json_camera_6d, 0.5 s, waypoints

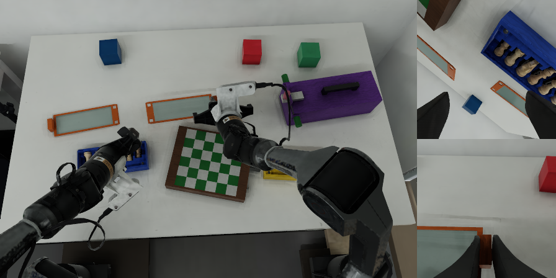R 19 -97 888, -21 -52 83, 98 -15 16, 11. L -200 16 801, 10 -33 94, -73 62 30, 82. Camera 853, 0 -37 -93
{"right": {"position": [0.019, -0.097, 0.888], "rotation": [-0.040, -0.840, -0.541, 0.977, -0.146, 0.156], "gripper": 0.011}, "left": {"position": [-0.200, 0.016, 0.801], "rotation": [0.676, 0.713, 0.184, -0.730, 0.616, 0.296], "gripper": 0.082}}

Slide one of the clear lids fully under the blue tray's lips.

{"right": {"position": [0.023, -0.080, 0.833], "rotation": [0.240, -0.928, -0.284, 0.887, 0.091, 0.452], "gripper": 0.000}, "left": {"position": [-0.172, 0.002, 0.767], "rotation": [0.893, 0.447, -0.054, -0.360, 0.782, 0.509], "gripper": 0.083}}
